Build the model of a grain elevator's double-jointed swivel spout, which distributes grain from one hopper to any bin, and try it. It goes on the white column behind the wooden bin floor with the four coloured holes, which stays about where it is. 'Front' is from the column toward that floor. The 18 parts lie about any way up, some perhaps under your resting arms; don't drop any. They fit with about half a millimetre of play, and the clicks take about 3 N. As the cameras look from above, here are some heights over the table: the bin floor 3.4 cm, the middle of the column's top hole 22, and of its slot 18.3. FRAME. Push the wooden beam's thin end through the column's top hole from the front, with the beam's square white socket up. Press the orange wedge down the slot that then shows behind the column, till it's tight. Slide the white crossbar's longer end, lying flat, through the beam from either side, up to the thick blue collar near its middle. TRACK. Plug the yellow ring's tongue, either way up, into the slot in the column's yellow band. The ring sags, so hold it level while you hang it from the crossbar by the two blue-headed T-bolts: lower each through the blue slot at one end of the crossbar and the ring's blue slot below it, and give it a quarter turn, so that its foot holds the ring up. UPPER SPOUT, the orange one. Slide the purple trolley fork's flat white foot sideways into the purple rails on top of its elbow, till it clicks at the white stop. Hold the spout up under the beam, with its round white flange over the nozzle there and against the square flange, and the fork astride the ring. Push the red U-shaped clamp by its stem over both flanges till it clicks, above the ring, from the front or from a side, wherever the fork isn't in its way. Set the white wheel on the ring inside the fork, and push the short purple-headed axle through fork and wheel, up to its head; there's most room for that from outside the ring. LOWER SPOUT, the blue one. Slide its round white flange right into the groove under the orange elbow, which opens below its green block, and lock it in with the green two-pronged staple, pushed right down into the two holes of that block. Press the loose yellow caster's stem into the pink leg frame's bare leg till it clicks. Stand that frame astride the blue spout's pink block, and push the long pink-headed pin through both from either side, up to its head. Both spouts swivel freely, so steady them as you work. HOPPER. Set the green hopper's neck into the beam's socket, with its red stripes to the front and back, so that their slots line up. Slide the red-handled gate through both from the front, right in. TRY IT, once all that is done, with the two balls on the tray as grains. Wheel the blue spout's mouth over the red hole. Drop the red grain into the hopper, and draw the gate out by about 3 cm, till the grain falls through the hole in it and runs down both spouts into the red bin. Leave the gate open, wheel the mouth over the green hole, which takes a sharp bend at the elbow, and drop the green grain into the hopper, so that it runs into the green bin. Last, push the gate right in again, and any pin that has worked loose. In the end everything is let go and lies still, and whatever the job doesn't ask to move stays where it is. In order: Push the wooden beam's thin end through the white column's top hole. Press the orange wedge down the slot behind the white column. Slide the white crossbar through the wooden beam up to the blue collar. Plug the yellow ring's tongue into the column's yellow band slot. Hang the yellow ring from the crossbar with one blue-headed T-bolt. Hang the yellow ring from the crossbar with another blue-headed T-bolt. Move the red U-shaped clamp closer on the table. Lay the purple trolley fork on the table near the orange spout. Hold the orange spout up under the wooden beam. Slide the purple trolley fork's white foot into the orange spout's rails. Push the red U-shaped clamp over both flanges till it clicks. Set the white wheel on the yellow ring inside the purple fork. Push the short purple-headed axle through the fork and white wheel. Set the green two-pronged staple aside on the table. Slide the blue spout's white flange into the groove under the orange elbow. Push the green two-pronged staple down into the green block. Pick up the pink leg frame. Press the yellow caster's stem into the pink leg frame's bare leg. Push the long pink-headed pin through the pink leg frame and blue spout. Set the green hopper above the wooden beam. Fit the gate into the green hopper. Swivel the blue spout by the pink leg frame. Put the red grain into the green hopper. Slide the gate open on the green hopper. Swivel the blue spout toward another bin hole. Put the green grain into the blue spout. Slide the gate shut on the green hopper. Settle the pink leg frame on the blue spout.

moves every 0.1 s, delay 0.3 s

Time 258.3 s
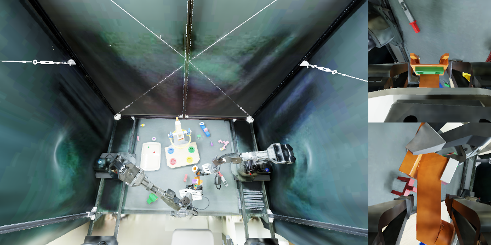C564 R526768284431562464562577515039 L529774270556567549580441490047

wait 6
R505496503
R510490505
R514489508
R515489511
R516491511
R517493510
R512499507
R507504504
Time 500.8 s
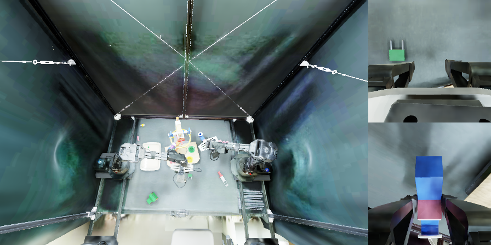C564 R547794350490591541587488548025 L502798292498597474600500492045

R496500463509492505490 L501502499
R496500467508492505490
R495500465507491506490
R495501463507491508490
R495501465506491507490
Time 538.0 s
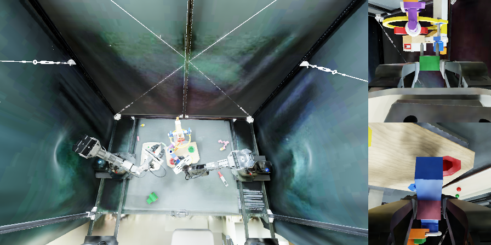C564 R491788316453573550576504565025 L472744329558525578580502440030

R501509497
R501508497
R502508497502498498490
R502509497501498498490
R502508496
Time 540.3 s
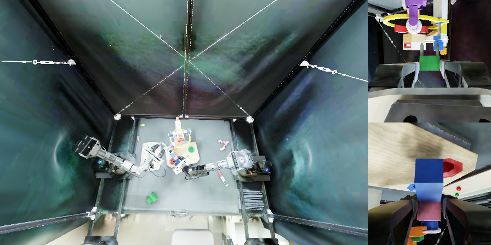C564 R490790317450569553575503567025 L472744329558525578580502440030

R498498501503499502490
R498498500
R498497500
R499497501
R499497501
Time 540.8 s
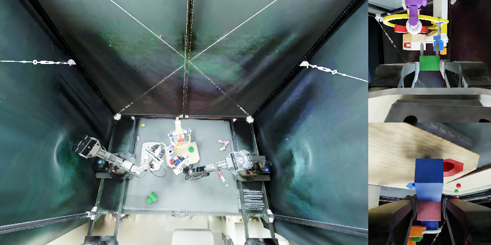C564 R490790317448565555574503567025 L472744329558525578580502440030

R499497500
R499497500
R500498501
hold
hold
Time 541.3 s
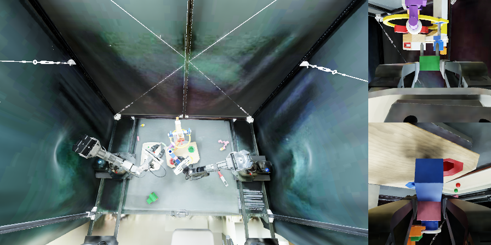C564 R489790317447565555574503567025 L472744329558525578580502440030

R499499499
R499500500
R499499500
R500499502
R501499502
R502500503
R502499504
R502498504
R502497504
R502497504
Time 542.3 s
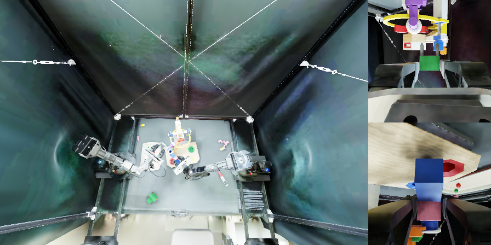C564 R490790317447564555574502568025 L472744329558525578580502440030

R503498506
R503497506
R504497507
R503496508
R503497508
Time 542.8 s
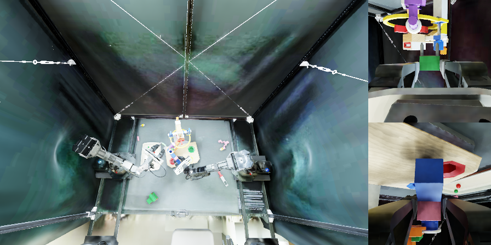C564 R490790317447564555573502568025 L472744329558525578580502440030

R503497509
R504497510
R505497509
R505498510
R506498512
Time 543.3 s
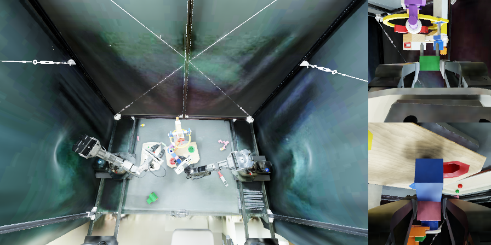C564 R491790318447565555573502568025 L472744329558525578580502440030

R505497512
R504497511
R503497511
R502497511
R502497510
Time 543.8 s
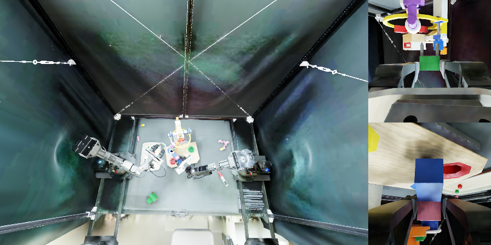C564 R492791318446565554572502570025 L472744329558525578580502440030

R500500500500500500490
R500500500
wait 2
R499500501
R497499503
R497499504
R498499504
R499499505
R499498505
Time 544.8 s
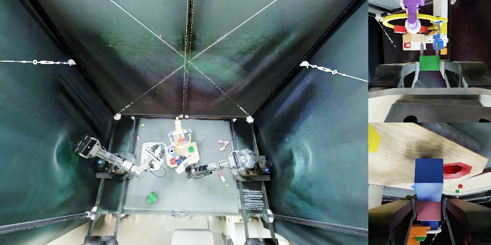C564 R493791318446565554572502569025 L472744329558525578580502440030

R501498506
R502498507
R503498508
R503498508
R504498510
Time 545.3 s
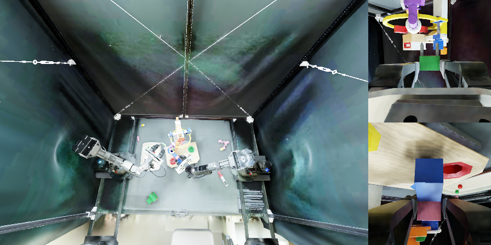C564 R492791319446565553571503570025 L472744329558525578580502440030

R505499511
R504499511
R503498511
R503499511500503500490
R503499511500503500490
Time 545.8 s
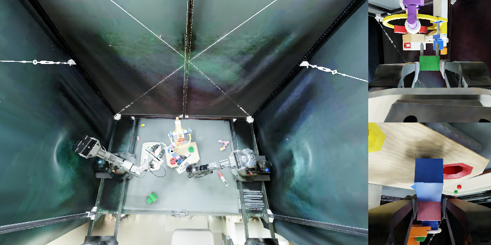C564 R493790319445565552570502571025 L472744329558525578580502440030

R503498511500503501490
R503499511500503500490
R503499511500503500490
R503498511500504500490
R502499510500503500490
R502499510500503500490
R502500510500503500490
R502500510500503501490
R502501510500503500490
R503501510500503500490
R503502510500504500490
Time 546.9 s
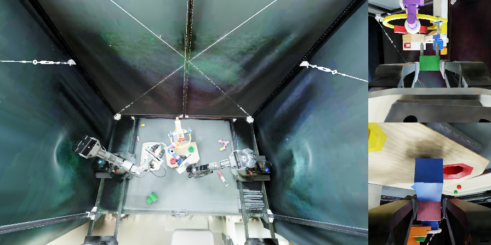C564 R493791319444565552570502572025 L472744329558525578580502440030

R504503510500503500490
R505503511500503500490
R505503511500503500490
R505502511499504500490
R506502511499504500490
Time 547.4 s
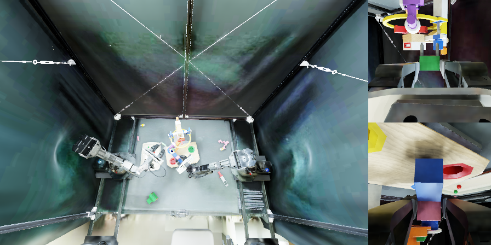C564 R493791319444564552570502572025 L472744329558525578580502440030

R505502511499504500490
R505502510499504500490
R505502510499504500490
R504502510499504500490
R504502511499504500490
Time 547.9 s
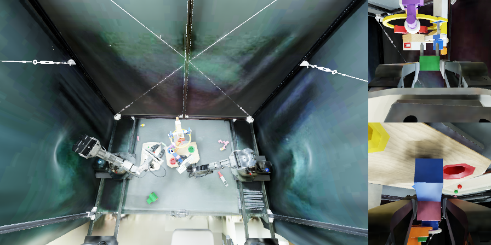C564 R494791319444564552569502572025 L472744329558525578580502440030

R504502510499503500490
R504502510499504500490
R504502511500504500490
R504502511500504499490
R504501511500504500490
R504502511500504499490
R504501510500504500490
R504502511500504500490
R504503511499504500490
R504503511499504499490
R504503510500504499490
R503504510499504500490
R503503510500504500490
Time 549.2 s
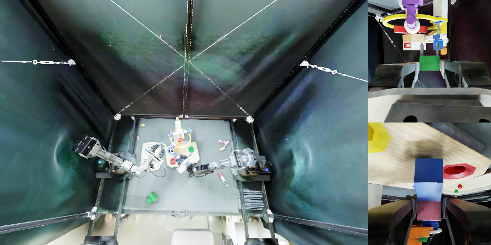C564 R494791319444564552569503572026 L472744329558525578580502440030

R503504509500503500490
R503505510500503499490
R504506509500503499490
R503506509500503499490
R503506509500503499490
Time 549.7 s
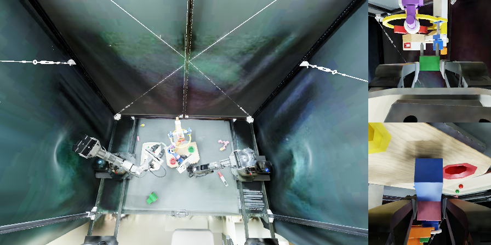C564 R494791320444564552570503571025 L472744329558525578580502440030

R503506508500503499490
R503505508500503499490
R503505508
R503506507
R503506507
R503506507
R503506508
R503505507
R503506507
R503506507
R504506508
R505505508
R505504509
R506505509
R500500500500500500490
R500500500
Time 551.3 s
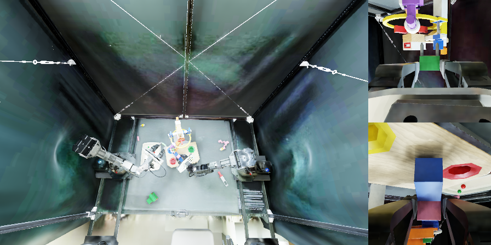C564 R495791321444564553570502571025 L472744329558525578580502440030

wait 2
R502501502
R504501504
R504501504
R505501505
R505500506
R505500508
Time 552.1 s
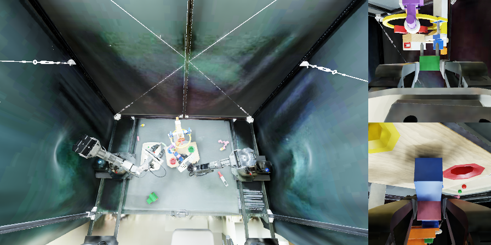C564 R495791322444564553570502572025 L472744329558525578580502440030

R506500508
R507500510
R507500510
R506500511
R507500513499503500490
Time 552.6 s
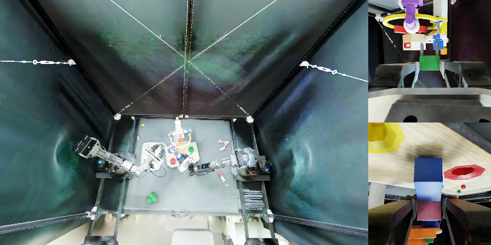C564 R496791322443564552568502573025 L472744329558525578580502440030

R507500514500504500490
R508500515500504500490
R508499516499504500490
R500500500500500500490
R500500500
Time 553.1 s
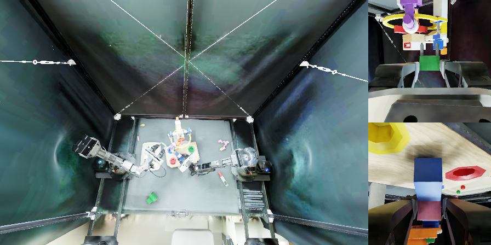C564 R496791322442564551567501574025 L472744329558525578580502440030

R501501501
hold
R501501502
R502501503501501499490
R502501505
R502501504502501499490
R503501505503500499490
R503502507503501498490
R502502505503501498490
R500501498502498498490
R500502496502498499490
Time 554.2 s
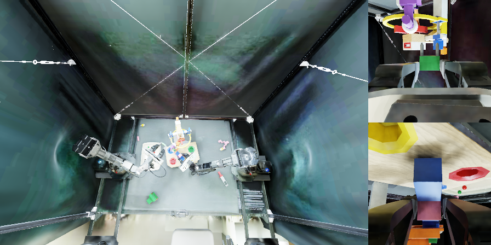C564 R498791324443563553568500573025 L472744329558525578580502440030

R499503496502497499490
R499502495502497499490
R499502495
R499503494
R498502494
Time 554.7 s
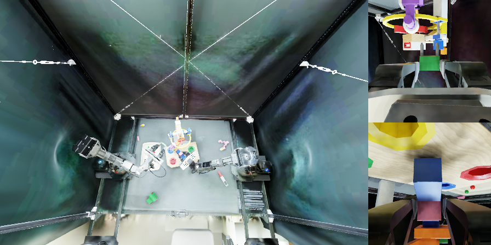C564 R499791326445562555569497572026 L472744329558525578580502440030

R498502494
R498501494
R498501495
R499502495
R499502495
R498501495
R499502495
R499502496
R499501496
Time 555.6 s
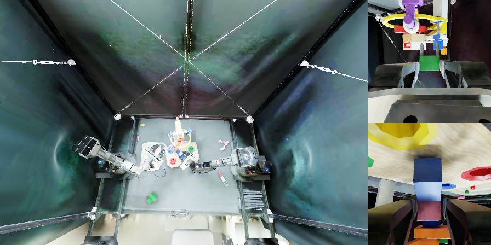C564 R499791326445562555568496573026 L472744329558525578580502440030

R499501496
R499501497
R499501497
R499500498
R499500498
R499501498
R499500498
R499500498
R499501498
hold
hold
R500500500
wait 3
R501500500
R502499502
R502499502
R503499503
R504498504
R504498505
R505497505
R506497506500501500490
R506498506
R505497506
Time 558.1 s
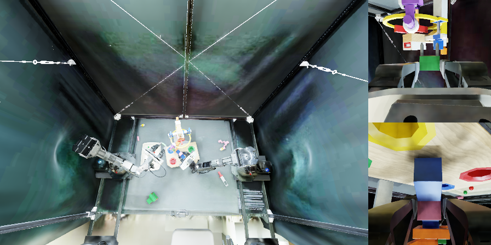C564 R498791326444562555568497574026 L472744329558525578580502440030

R504497506
R505497506
R504497506
R502498505
R501498505
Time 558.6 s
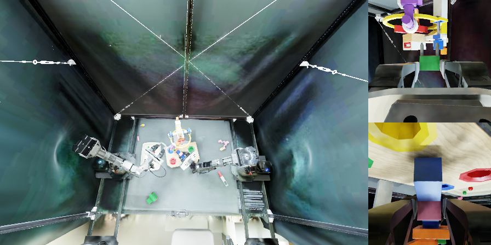C564 R499791326444563554567497574026 L472744329558525578580502440030

R500498504
R501499503
R500498504
R500498503
R501498503
R501499503
R501499503
R500498503
R500499502
R501499503
R500499502
R500499502
R501499502
R500499502
R500500500
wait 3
L496504498
L492510495
L483518492500499500490
L476525490
L489530489
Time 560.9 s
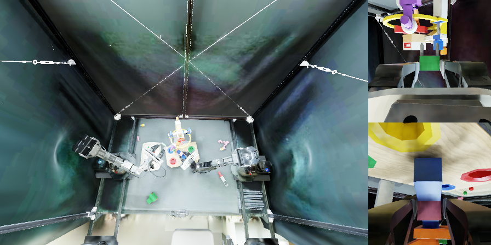C564 R500791326444563554567496574026 L471745329558525578580502440030

L505534489501499500490
L520533494
L527530498
L530525501
L522515503
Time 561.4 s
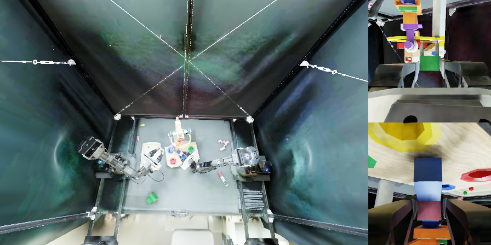C564 R500791326444563554567496574026 L469756324557525578581500441030

L518511507
L517509509
L516509511
L514507510499498500490
L511505509
